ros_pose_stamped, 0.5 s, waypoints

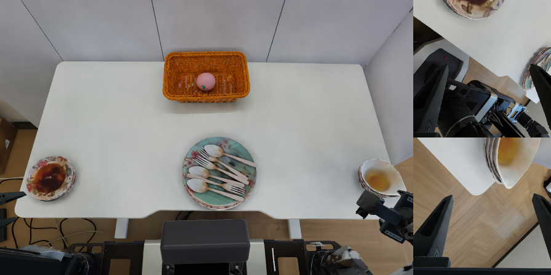R 137 -472 149, 48 -28 -83, 71 -42 56, 82. L 141 475 154, 47 -40 -79, 60 -51 62, 85. Camera 2 -2 856, 43 -1 -90, -1 -100 0
right_pose: {position: {x: 0.1372, y: -0.4718, z: 0.1488}, orientation: {x: 0.831, y: 0.473, z: 0.145, w: 0.252}}
right_gripper: {position: 0.0821}
left_pose: {position: {x: 0.1412, y: 0.4752, z: 0.1538}, orientation: {x: 0.859, y: 0.395, z: 0.140, w: 0.294}}
left_gripper: {position: 0.0847}

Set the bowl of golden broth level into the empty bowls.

right_pose: {position: {x: 0.1373, y: -0.4738, z: 0.1519}, orientation: {x: 0.831, y: 0.476, z: 0.143, w: 0.250}}
right_gripper: {position: 0.0844}
left_pose: {position: {x: 0.1413, y: 0.4752, z: 0.1538}, orientation: {x: 0.859, y: 0.395, z: 0.141, w: 0.294}}
left_gripper: {position: 0.0849}
